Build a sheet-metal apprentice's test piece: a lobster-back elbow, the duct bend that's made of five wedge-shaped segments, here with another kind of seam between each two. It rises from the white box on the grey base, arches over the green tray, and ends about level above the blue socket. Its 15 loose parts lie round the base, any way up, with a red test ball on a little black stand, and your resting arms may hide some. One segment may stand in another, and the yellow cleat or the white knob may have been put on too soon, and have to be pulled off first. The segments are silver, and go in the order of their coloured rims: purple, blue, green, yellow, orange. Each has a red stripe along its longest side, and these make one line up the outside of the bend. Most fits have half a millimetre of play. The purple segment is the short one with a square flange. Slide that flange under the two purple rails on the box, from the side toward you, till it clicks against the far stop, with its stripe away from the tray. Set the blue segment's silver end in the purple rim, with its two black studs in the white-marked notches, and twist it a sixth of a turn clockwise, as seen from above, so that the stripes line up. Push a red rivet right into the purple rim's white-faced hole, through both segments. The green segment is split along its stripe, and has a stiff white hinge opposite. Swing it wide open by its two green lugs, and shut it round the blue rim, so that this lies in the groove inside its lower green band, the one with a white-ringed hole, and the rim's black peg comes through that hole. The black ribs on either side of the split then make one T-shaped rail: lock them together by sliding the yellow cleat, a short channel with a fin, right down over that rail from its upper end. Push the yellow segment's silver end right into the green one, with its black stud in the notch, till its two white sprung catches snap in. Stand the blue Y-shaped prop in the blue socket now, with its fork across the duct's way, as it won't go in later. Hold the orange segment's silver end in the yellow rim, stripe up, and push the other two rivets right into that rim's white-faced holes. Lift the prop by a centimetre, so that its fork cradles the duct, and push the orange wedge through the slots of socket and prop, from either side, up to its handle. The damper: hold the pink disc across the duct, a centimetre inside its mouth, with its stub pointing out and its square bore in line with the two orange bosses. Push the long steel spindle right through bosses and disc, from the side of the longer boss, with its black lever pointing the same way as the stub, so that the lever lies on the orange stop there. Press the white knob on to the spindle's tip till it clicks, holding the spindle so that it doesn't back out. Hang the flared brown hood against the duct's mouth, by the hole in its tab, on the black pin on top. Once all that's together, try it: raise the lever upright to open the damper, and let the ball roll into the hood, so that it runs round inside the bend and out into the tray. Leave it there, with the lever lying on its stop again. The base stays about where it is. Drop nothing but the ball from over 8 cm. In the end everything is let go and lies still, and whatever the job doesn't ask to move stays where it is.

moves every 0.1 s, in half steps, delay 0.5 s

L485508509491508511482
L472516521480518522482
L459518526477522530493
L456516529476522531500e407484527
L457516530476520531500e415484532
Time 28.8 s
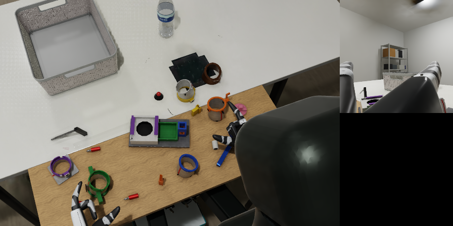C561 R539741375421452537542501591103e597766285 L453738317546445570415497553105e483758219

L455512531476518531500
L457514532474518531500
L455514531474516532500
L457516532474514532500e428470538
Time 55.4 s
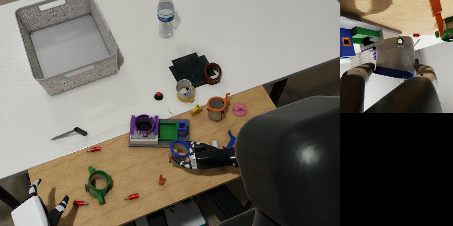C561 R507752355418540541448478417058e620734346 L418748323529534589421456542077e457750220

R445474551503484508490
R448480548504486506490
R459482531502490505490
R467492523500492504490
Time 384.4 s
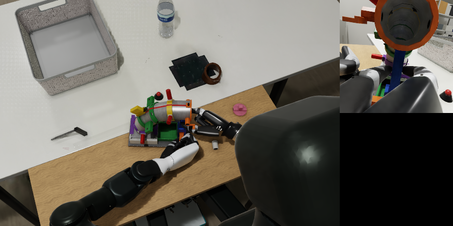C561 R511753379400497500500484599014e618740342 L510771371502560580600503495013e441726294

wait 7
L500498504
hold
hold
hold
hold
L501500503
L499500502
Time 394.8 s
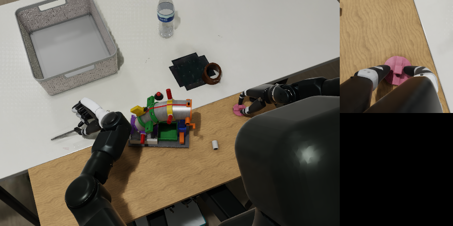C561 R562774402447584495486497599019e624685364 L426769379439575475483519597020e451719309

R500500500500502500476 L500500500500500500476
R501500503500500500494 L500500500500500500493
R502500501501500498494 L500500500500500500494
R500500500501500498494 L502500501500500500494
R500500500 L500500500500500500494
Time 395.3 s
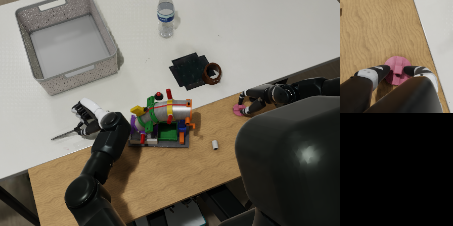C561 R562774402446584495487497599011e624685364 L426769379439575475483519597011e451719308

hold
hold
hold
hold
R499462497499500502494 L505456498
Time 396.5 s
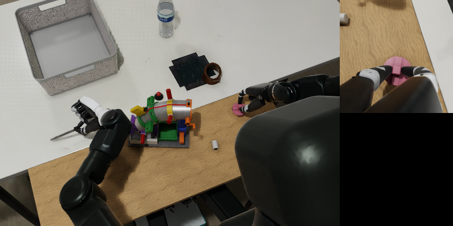C561 R560766401445583494486498599011e625681364 L427761377441576474483520596011e447717307

R494490493490510524494 L520432489514520486494
R492490488486512529494 L533440483515524480494
R499498493488510519494 L527456487511518485494e464454472
R499498491488512519494 L523458481511514485494e464452468
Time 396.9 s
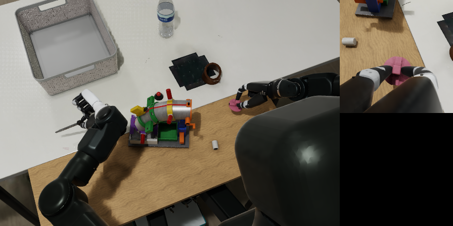C561 R557760399429570491491504599011e629680361 L434748374449585486500517599011e437708302

R489488489484514528494 L533448479514520482494
R495494491490510520494 L522456488513514488494
R498500488486512518494 L523462486515512485494
R490490487483516525494 L538462481516518476494e474480459
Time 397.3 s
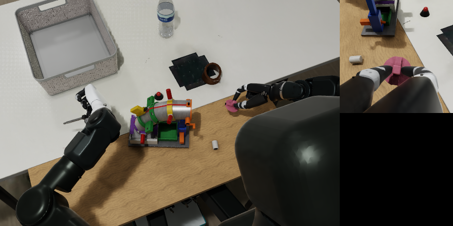C561 R554758398420559490495509599011e631683360 L440737373457590499514508599011e430702297

R484488481479516530494 L551456476520522472494e470484451
R487492479478516528494e523542481 L537456472521518474494
R486492481478518528494e524544479 L544462473521518474494
R490498477474520526494 L547470470522518472494
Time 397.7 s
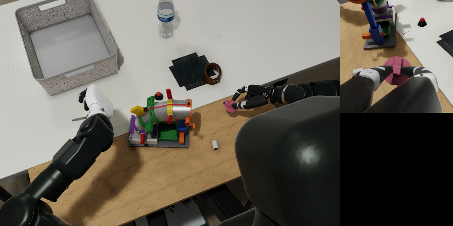C561 R552756397411545494502518598011e634687359 L446729369469594511525497597011e423695290

R493504475473520524494 L549474470522516472494
R485492479474518526494 L548480468522514472494
R482486482474518526494e515542480 L552484469525512471494
R481488479473520524494e515546478 L554488468525512471494
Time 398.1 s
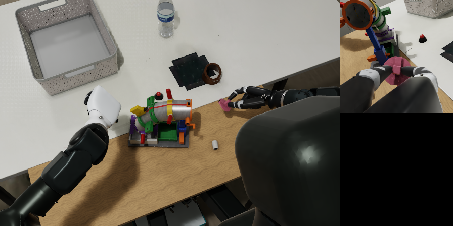C561 R547751395404527498507530595011e636691357 L456722366488596527537479591011e420694283

R485498474469520522494 L555494466525510471494
R484504470468518519494 L557498467527510472494e523592464
R480494475470518520494 L559504466528508473494e536610465
R477482478471518523494e503544482 L566510466527508470494
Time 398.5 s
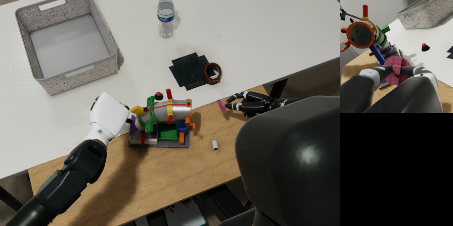C561 R544747392401508510513549586011e639697354 L468715360513588545540454579011e418701273

R477484478472518521494e502550479 L569516463527506472494
R480494475466518519494 L568516465530504474494e581628462
R480500470465516516494 L573522465530504474494e604640452
R476486475469516518494e491550485 L575530464529502471494
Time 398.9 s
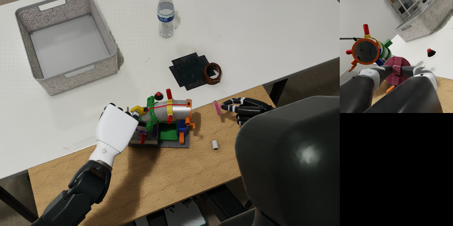C561 R541745388403498524516567573011e640704351 L477711355530573561536432564011e421714266

R474480479469516518494e488556482 L571536464530500475494
R476492473466516519494 L571542464528500479494
R482504475476508512494 L548538479515498485494e606570446
R483494482478508511494 L544542481514498486494e612560444
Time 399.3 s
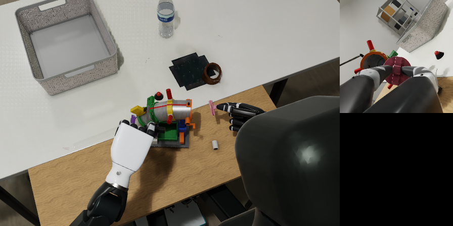C561 R537742386407492536515580558011e639710350 L488712350540555573528416547011e430732261

R485488489478512511494e483546484 L543544481522494488494
R483484489480510511494e478554480 L545552480520494489494
R485500483484504507494 L528538490506496492494
R485510483488502504494 L518532494502498494494e559516472
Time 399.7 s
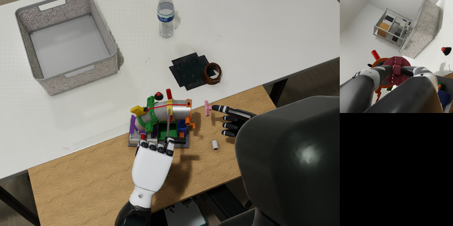C561 R532739382413491548511592538011e637719347 L503717343547531583517405526011e452752250

R483500493490502504494e479536487 L514528493507498499494e557514476
R483496495491502505494e476540486 L513536495503498497494
R484502491492502503494 L510530496502498496494
R487508490493502501494 L508522497
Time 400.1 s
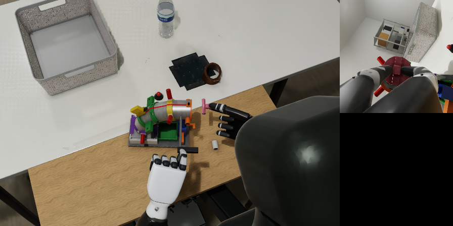C561 R530736381417492555508596526011e633725346 L510725340546517587511402514011e468760242

R489500495494502504494 L508516497503498499494e539506490
R491498496494502504494 L508514497504498500494e541506489
R494498500495502502494e484522491 L504516500
R494496500495502502494e485522489 L504516500503500499494
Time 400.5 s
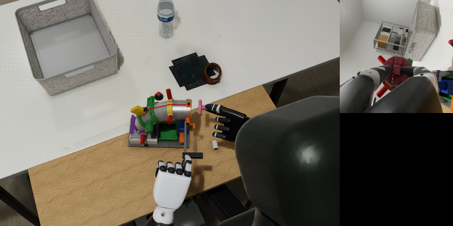C561 R527736380417493556507597522011e630730345 L512730339545513588510401509011e477762238

R493500497 L505514498
R494508493 L503508499e521502496
R499504497 Le521502496
R501504498
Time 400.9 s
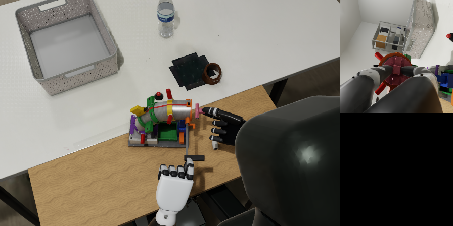C561 R526736379418494557506598519011e628732344 L513732338544511589510401507011e481762237

R503504499
R503504499
hold
hold
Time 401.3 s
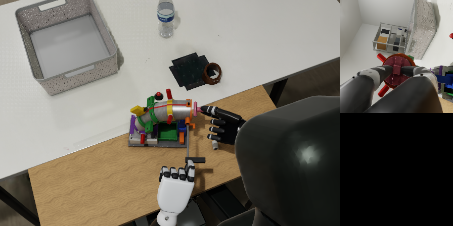C561 R524735379418494557505598518011e626734343 L514734338545510589510401506011e483763236

hold
hold
hold
R496500500500502504494 L499504502
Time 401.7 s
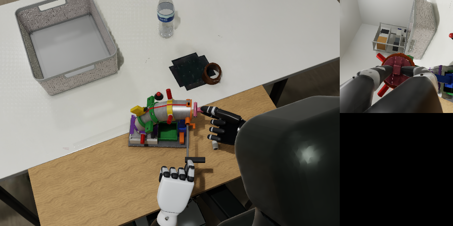C561 R525735379418494557505598517011e626735343 L514734338544510589510401506011e485763236

R489500500500502506494 L496510505499500502494
R490500498 L495514507497502503494
R495498502 L495514507
R498498504 L498506506
R500498504 L498502504
R500498504
R500498504
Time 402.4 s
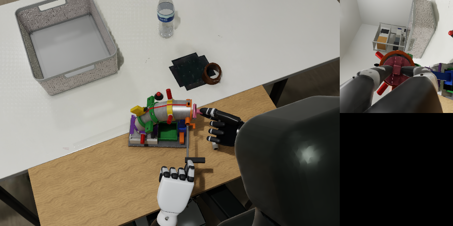C561 R524736378418494557504599516011e625735343 L514735338545510589510401507011e485763236

Re498508495
Re498508495
hold
R499502497
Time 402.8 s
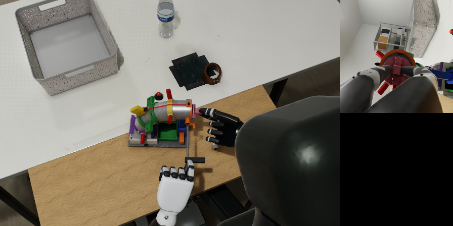C561 R523736378418493557503599516011e625736342 L514737339545512589511401507011e484763237

hold
hold
hold
hold
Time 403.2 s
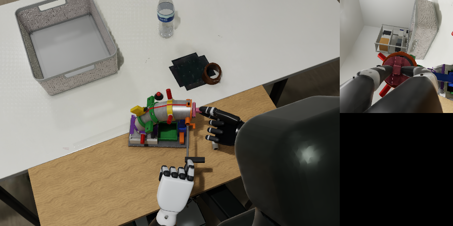C561 R523735379419492558502599516011e624737342 L514737339545511589511401507011e484763237

hold
R494500500
R487502499501500503494
R489502500
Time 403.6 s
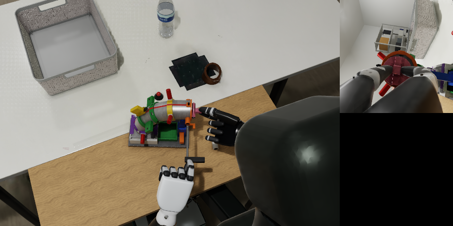C561 R523735378419492557502599516011e624737342 L513737339545511588511401507011e484763237

R489504500
R487502499
R483502499501500503494
R481502499e480518492
R487502499
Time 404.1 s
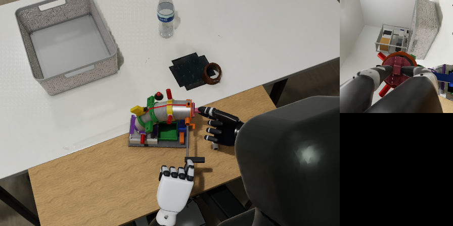C561 R522735379419491558502599517011e623738342 L513737339545511588511401507011e484763237

R494500500
hold
hold
hold
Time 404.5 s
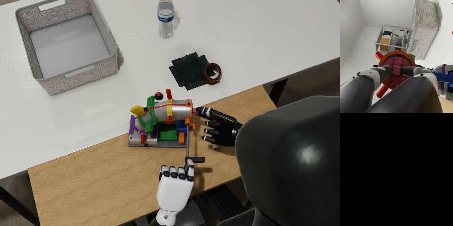C561 R520736379419491558501598517011e621739341 L513737339545511588511401507011e484763237

R501498498 L494496498500504500494
R500496496499502497494 L493492497500506500494
R501496498 L494492498
R499494497 L496494498
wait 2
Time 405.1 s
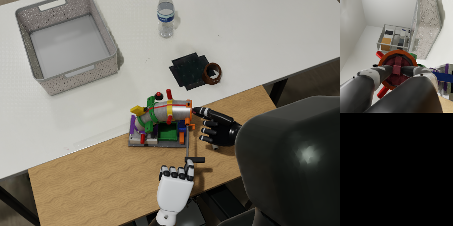C561 R519736379419490558500598518011e620740341 L513737339546512588510401508011e483763237

hold
hold
hold
hold
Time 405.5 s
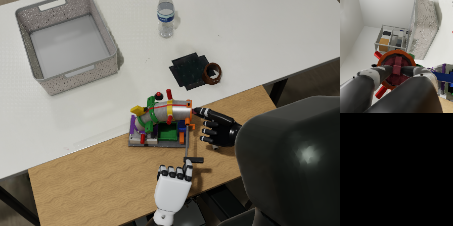C561 R520736379419492559502599517011e619740341 L513736339547511587511401507011e482762237

hold
L500502504
L501504507
L501502509
L501502509
L501500509
L501500509
L503500510
L503500510
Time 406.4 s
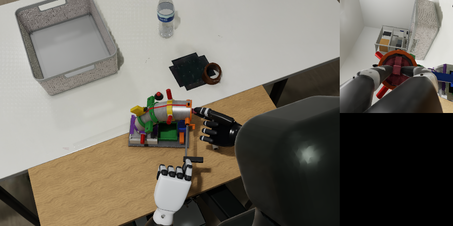C561 R520736379420491559502599517011e619740341 L512736339547512587512401507011e481762238

L501500509499500497494
L501500507
L502500505
hold
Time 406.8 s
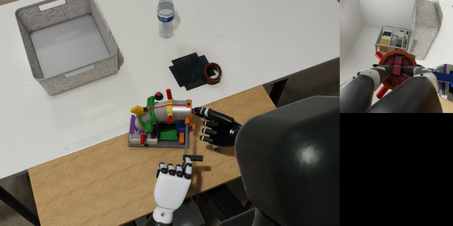C561 R520736379420491559502599517011e619740341 L512736341548512587512401507011e481763239

hold
hold
hold
R499500502498498499494 L501500507
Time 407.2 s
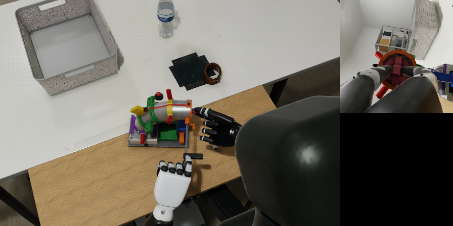C561 R520736379420491559502599517011e619740341 L512736342548512587511401507011e481763240

R499498502494498498494 L501500513
L499500513
L501498513
L501498513
L502500512
L502500512498500499494
L501498513
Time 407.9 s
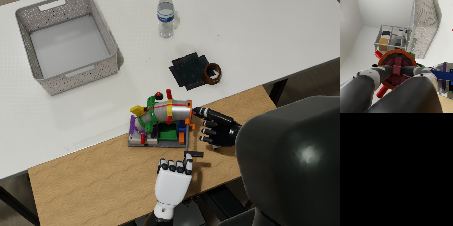C561 R519736379419493558502599515011e619740342 L513736344548511587511401507011e482763242

L502498512
L501498513
L501498513
L502498512
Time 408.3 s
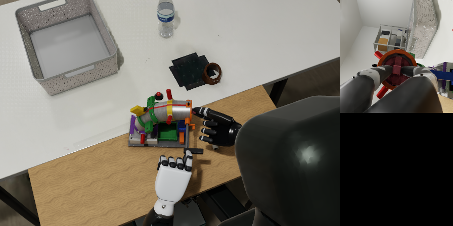C561 R519736379419493558502599514011e619740342 L513736346548512587511401507011e482763244

L502498512
L501500513498498499494
L501498513
L501498513
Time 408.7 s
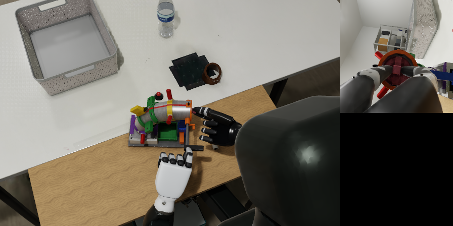C561 R519736379419493558502599514011e619740342 L513736348547512587511401508011e482763246

L501498513
L501500513
R497502497 L500502515
R498502495 L499500517
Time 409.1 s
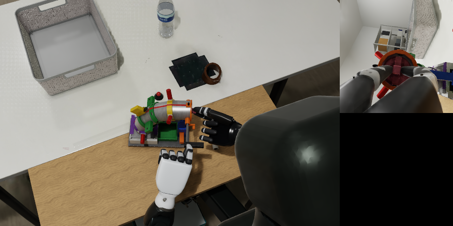C561 R519736379419493558502599514011e619740342 L513736351547513587510401509011e483763248

R500500500 L500500500
R500500500500500500494 L500500500
hold
hold
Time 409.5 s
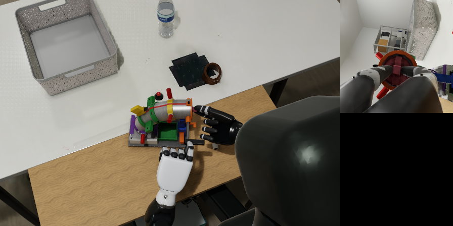C561 R520735380420493559503599515011e619739342 L514736352547513587510401509011e483763250

hold
R501502498500500500514
R501502498500500500511
R501502498500500500507
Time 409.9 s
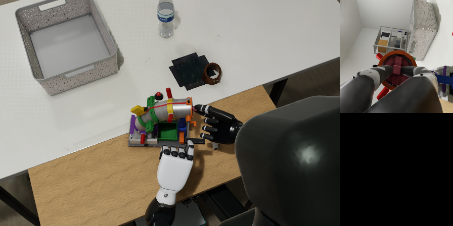C561 R520735381420493560503599515011e619739343 L514735353547513587510401509011e483763251

R498500499
hold
hold
hold
hold
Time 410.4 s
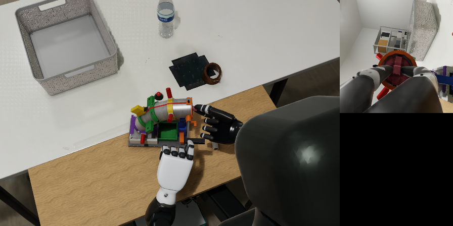C561 R520735380420493560503599515011e620739342 L514735353547513587510401509011e483763251

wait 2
R517500501500500500509 L501500498
R530500501500500500509 L502500496
R535498504500500500506 L502500494
R530502512 L500500494
R525500512 L500500496
R522498509
R524498510 L502498496
R524500510 L502498496
R524500510
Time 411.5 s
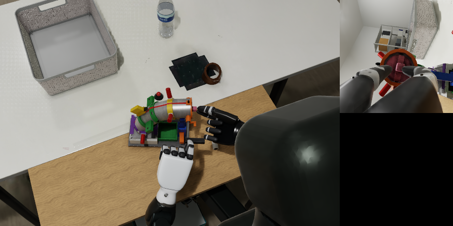C561 R523735379419493558502599515015e623738342 L514735353547513587510401509011e483763251

R522500509
R518500509
R511500509
R508500507
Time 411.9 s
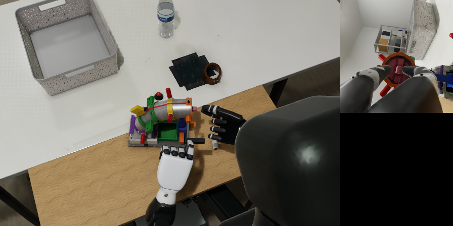C561 R526735380419493558502599515015e626737341 L514735353547513587510401510011e483763251

R508498507
R506498507
R506498507
R504500506
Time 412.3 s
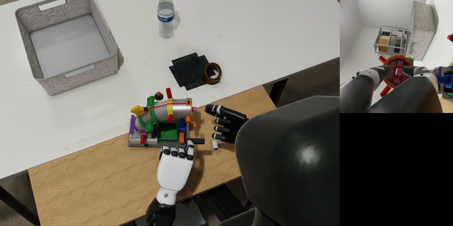C561 R529735380419493559502599515015e629736340 L514736353547513587510401510011e483763250

R503500503
hold
hold
hold
L500500506500500494494
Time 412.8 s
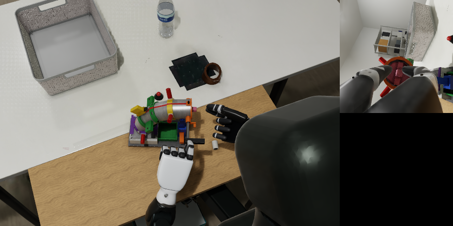C561 R529734381419493559502599515015e629736340 L514736353547513587510401510011e483763250

L499500513500500489494
L501500509501500492494
L500500511500500489494
L501500513499500487494
L501500518499500491494
L501502520
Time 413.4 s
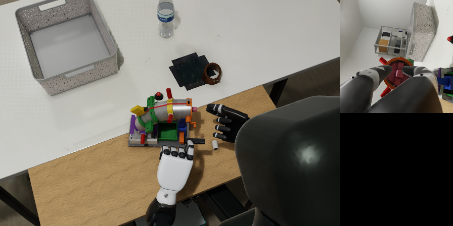C561 R529734381419493559502599515015e629736340 L514736353547512587507401509011e484764251

L500502515
L500500500500500500494
L500500500
hold
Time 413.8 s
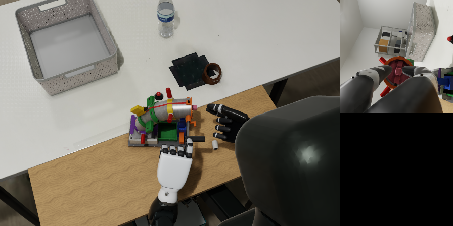C561 R529734381419493559502599515015e629736340 L514735354548508587502400509011e486764252

hold
L499508497501500498494
L498514495503500499494
L498512495
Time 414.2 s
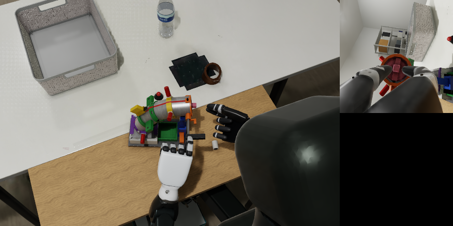C561 R529734381419493559502599515015e629736340 L514734355548507587501400508011e486764253

L498512495503500499494
L497512492505500498494
L497512490507500499494
L497514490505500498494
L498508495
L499506497
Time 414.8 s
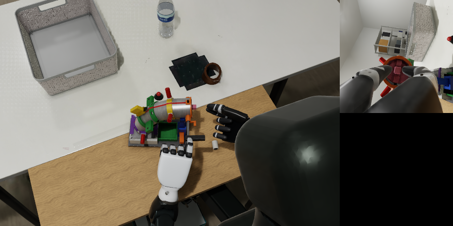C561 R529734381419493559502599515015e629736340 L514736355549506587501400506011e487764253

L498502499
hold
hold
L498504499
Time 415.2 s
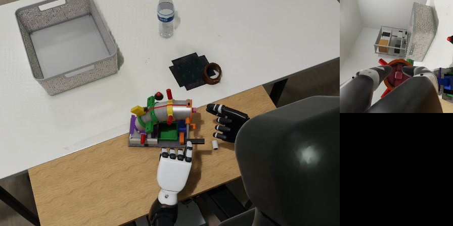C561 R529734381419493559502599515015e629736340 L514737353549502587501400502011e487764252

hold
L498502506
L498500510
L499500513
L498500514
L498500514
L498500514
L498500510
